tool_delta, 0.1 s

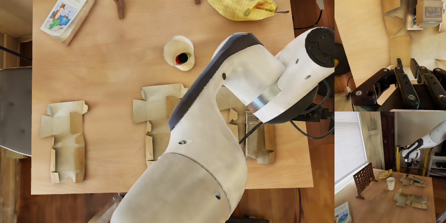R 77 800 158, -19 98 1, -98 -19 5, 22. Camera 848, -24 96 12, 97 24 0

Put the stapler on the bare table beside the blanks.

R553531469515500502534
